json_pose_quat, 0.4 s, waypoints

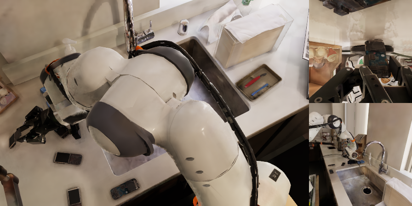R 543 450 50, 14 90 -42, -99 17 2, 37. Camera -4 206 961, 45 -21 -87, -42 -91 0
{"arm": {"position": [0.543, 0.450, 0.050], "rotation": [0.406, -0.540, 0.647, 0.354], "gripper": 0.037}}

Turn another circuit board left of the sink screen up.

{"arm": {"position": [0.544, 0.449, 0.053], "rotation": [0.415, -0.539, 0.643, 0.352], "gripper": 0.060}}
